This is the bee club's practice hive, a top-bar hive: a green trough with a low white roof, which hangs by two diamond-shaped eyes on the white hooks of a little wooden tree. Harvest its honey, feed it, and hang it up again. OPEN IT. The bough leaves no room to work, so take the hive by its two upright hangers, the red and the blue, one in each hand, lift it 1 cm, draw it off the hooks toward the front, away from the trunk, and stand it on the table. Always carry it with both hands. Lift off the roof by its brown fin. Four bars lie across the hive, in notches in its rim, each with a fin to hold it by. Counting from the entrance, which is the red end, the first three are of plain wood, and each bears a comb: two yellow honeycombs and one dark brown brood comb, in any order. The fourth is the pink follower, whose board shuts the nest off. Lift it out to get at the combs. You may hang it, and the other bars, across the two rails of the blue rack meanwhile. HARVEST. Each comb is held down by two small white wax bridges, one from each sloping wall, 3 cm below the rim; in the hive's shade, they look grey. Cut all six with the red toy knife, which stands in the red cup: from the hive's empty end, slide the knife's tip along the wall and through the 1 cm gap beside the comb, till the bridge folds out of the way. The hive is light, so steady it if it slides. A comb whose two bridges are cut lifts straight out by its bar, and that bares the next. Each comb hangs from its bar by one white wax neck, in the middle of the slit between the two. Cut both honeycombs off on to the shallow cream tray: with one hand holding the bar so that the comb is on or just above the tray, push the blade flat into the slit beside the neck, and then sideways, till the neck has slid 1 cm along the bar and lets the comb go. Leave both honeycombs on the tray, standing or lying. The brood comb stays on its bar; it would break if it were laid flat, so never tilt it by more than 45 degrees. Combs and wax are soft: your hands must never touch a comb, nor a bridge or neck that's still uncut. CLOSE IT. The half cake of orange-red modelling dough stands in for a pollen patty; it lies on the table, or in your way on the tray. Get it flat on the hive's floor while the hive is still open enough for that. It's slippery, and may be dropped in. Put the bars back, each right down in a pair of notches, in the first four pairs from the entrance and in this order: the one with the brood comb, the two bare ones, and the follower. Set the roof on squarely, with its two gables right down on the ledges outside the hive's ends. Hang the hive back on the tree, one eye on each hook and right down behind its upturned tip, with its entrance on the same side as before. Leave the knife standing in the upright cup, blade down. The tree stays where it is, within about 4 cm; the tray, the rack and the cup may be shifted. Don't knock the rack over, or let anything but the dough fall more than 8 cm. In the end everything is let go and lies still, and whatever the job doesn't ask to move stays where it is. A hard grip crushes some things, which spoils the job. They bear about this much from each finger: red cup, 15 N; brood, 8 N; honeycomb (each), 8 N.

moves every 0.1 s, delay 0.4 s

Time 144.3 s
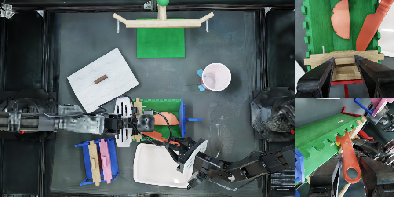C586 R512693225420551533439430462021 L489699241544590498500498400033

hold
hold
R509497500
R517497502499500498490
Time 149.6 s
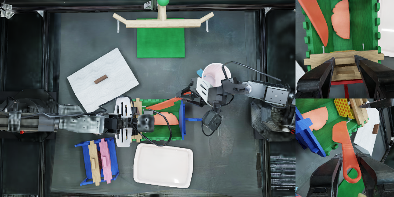C586 R523692261424564490437431536021 L489699241544590498500498400033

R489495500
R489493499
R489493501
R490493501
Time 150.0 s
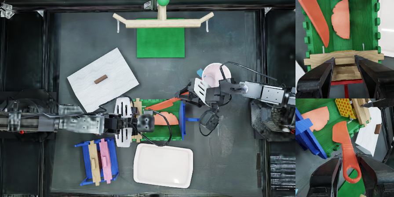C586 R522694260424565490437432536021 L489699241544590498500498400033

R489493501500500503490
R489494502
R490495501
R489495501
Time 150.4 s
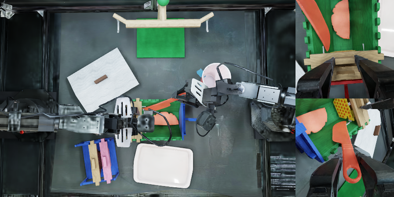C586 R519693260424564490437431536021 L489699241544590498500498400033

R489495501
R490494502
R489494501501500503490
R488495501501500503490
